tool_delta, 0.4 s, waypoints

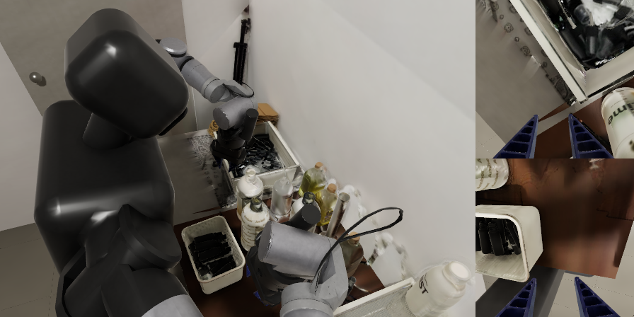R 36 708 301, -17 95 26, 38 30 -87, 39. L -46 752 729, -13 97 19, 93 19 -32, 33. Camera 906, 0 70 72, 100 0 0

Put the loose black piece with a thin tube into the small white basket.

R500500500500500500501 L581521518517493449501
